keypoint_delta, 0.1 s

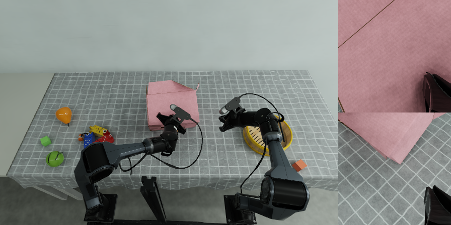R 213 745 475, -45 73 52, 76 1 65, 0. L -4 778 511, 4 56 83, 81 46 -35, 0. Camera 939, -2 82 57, 100 2 0

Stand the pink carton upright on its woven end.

R500500500500500500500500500 L501518468502508494501510495
